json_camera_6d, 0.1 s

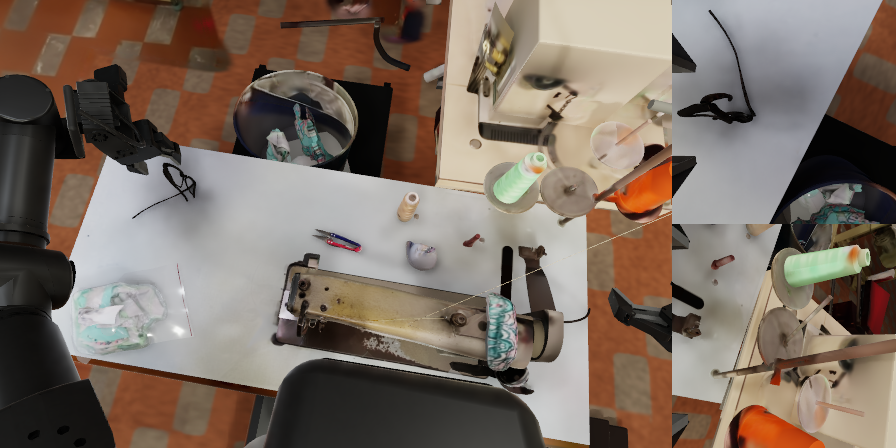R 503 94 683, -19 -57 80, 98 -20 9, 107. L -363 -126 847, 7 24 97, 96 -29 1, 63. Camera 944, 0 -30 -95
{"right": {"position": [0.503, 0.094, 0.683], "rotation": [-0.115, -0.797, -0.592, 0.975, -0.204, 0.085], "gripper": 0.107}, "left": {"position": [-0.363, -0.126, 0.847], "rotation": [-0.284, -0.925, 0.251, 0.956, -0.292, 0.008], "gripper": 0.063}}

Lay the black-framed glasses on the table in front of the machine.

{"right": {"position": [0.503, 0.094, 0.683], "rotation": [-0.115, -0.797, -0.592, 0.975, -0.204, 0.085], "gripper": 0.107}, "left": {"position": [-0.365, -0.124, 0.846], "rotation": [-0.282, -0.925, 0.253, 0.957, -0.289, 0.013], "gripper": 0.064}}
